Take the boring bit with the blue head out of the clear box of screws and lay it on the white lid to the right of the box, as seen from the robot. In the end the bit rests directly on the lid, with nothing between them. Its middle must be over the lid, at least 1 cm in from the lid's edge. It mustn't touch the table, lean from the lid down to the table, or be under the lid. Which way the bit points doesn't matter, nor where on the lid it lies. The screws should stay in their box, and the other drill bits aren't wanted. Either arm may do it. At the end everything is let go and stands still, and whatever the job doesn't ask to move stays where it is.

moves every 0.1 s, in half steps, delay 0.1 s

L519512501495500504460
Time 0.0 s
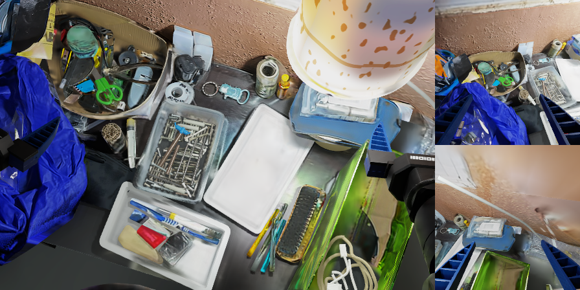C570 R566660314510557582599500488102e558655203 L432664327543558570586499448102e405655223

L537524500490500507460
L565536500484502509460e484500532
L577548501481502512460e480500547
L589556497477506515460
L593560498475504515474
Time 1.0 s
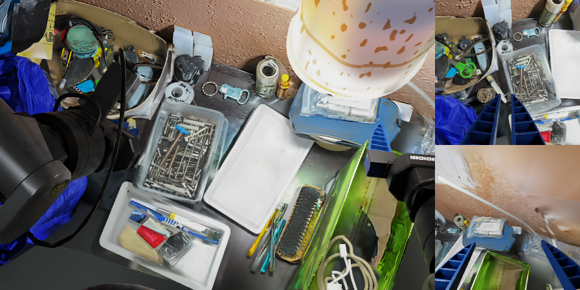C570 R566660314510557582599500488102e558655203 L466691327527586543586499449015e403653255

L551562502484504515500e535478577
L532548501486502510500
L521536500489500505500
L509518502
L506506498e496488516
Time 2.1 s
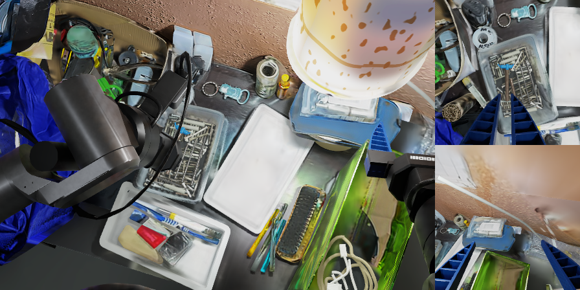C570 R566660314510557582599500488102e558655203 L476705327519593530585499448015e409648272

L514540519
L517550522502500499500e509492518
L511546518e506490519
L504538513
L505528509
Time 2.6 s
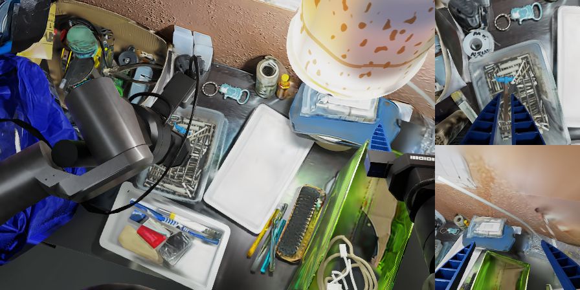C570 R566660314510557582599500488102e558655203 L479715332519593531585499448015e412647274

L506522505
L504514505
L503510503e499492511
L502506501e497492511
hold
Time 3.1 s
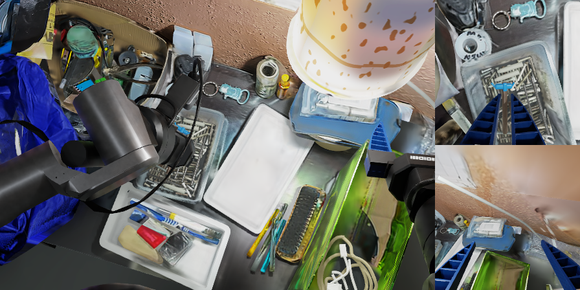C570 R566660314510557582599500488102e558655203 L480719333520593531585499448015e413647275

hold
hold
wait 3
L498500501500500500484
L498500501500500500484
L500500500500500500493
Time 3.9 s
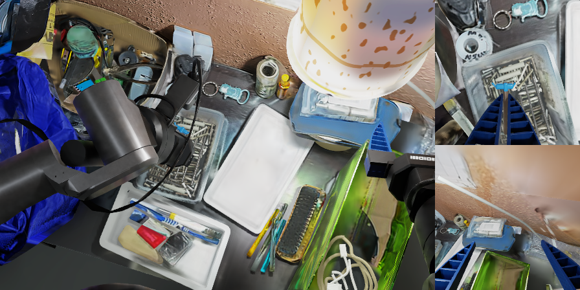C570 R566660314510557582599500488102e558655203 L480719333519593531585500448007e413646276

L500500500500500500493
L500500500500500500493
L502486499
L502474499
L504452499
L505438496
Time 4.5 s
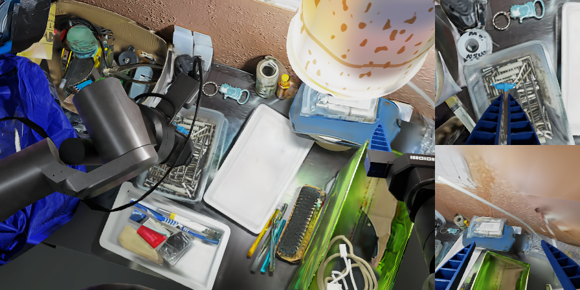C570 R566660314510557582599500488102e558655203 L480716332519593530585500448007e412646277

L509438495
L509446493e487470529
L505470496e488474524
L501488502
hold
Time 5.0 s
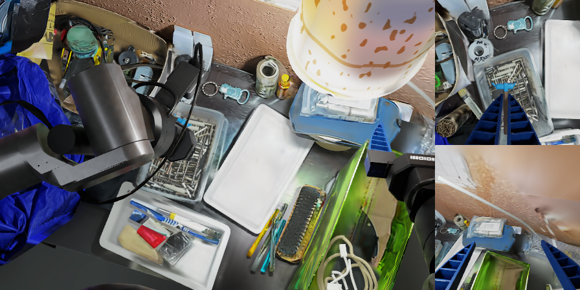C570 R566660314510557582599500488102e558655203 L481705331519593531585500448007e410641281

hold
hold
L517496493
L533496486499500502493
L559494475495502504493
L571494471493500504493e560484535
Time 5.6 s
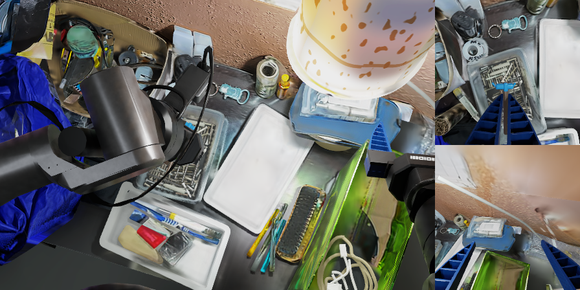C570 R566660314510557582599500488102e558655203 L487705328517594529586500448007e416641283

L582500466494500502493e568482534
L582506466495504504493
L581522464493504506493
L576534468493500506493
L557546473495500504493
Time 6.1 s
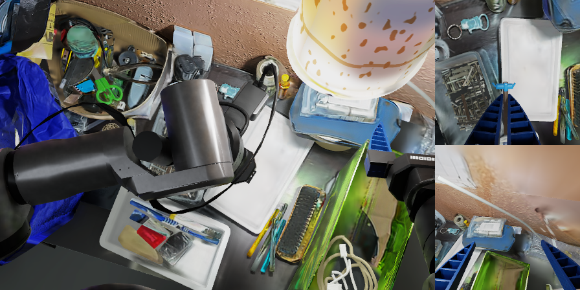C570 R566660314510557582599500488102e558655203 L505708320514596523585500448007e432640287

L543552481494500502493e548494499
L520548490e530492504
L512536497
L505528496
L503522497
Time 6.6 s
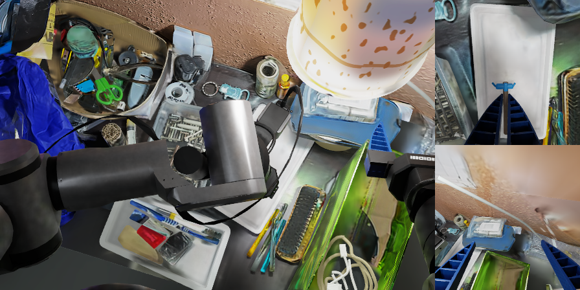C570 R566660314510557582599500488102e558655203 L512719317513597520586499449007e442640286

L501518498
L502514499
L502506499e504494505
Le502492508
hold
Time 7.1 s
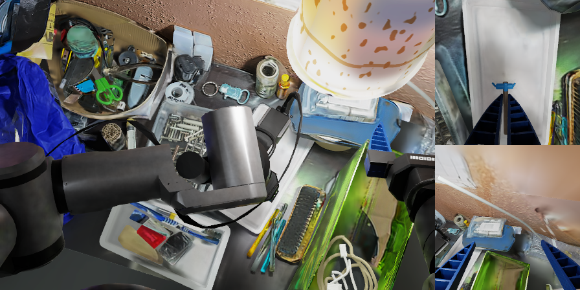C570 R566660314510557582599500488102e558655203 L512722316513597520586500448007e443641285

hold
hold
hold
L502500499500500500514
L502500499500500500513
L502500499500500500510
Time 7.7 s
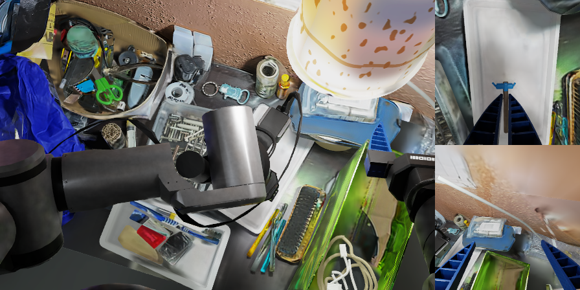C570 R566660314510557582599500488102e558655203 L512722316513597520586500448013e442640286

hold
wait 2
L496482495
L495464491
L491444490
L490430488
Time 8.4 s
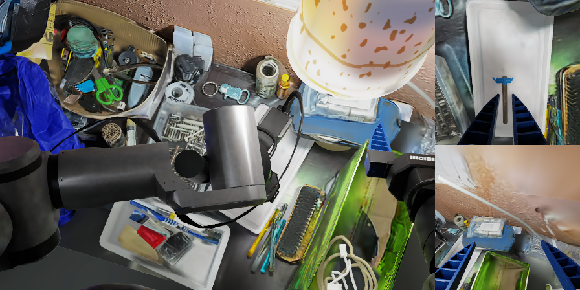C570 R566660314510557582599500488102e558655203 L512717315512597520586500448019e441639287

L493434491
L494446493
L495472497
L498490501e496490509
Le498492507
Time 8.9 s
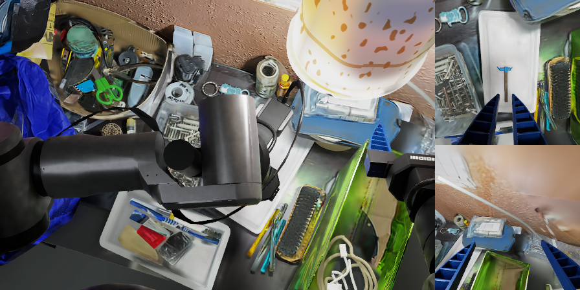C570 R566660314510557582599500488102e558655203 L511705313513597520586499448019e438637290

hold
hold
hold
hold
hold
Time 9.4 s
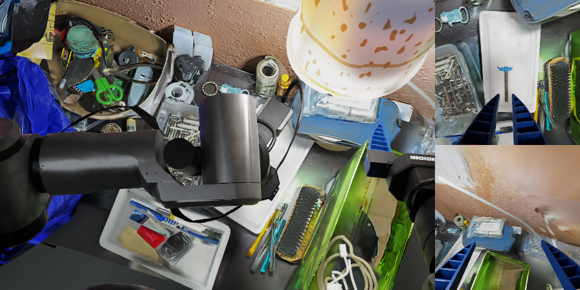C570 R566660314510557582599500488102e558655203 L510705313513597521586500448019e438636290

hold
hold
hold
hold
hold
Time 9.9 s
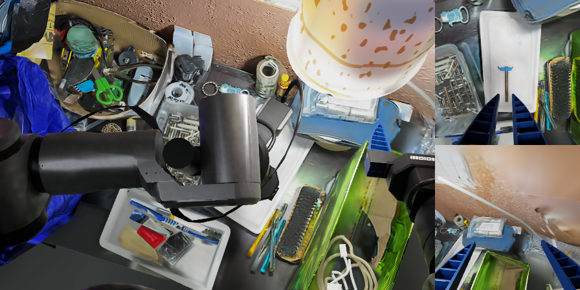C570 R566660314510557582599500488102e558655203 L510705313513597520586500448019e438636290

hold
hold
hold
hold
hold
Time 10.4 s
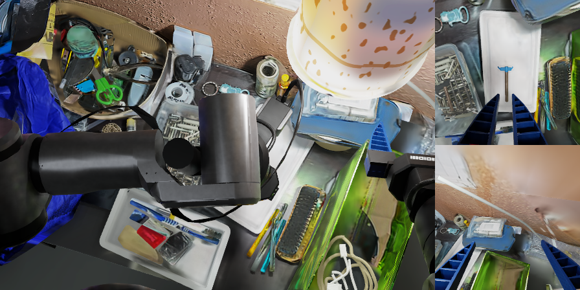C570 R566660314510557582599500488102e558655203 L510705313513597520586500448019e438636290

done
